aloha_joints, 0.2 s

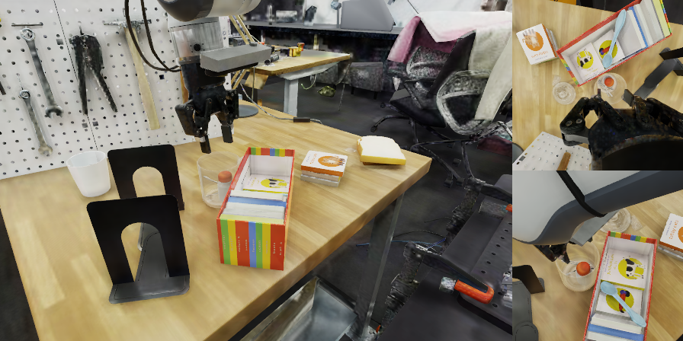R joints 27 36 -9 -101 8 128 4, 589 207 132, -15 -3 -99, -15 99 -1, 57. Camera 120 523 382, 65 -58 -49, -67 -74 -1
[0.475, 0.623, -0.158, -1.763, 0.143, 2.240, 0.063, 0.64]

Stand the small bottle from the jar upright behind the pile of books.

[0.474, 0.647, -0.152, -1.790, 0.154, 2.298, 0.063, 0.45]
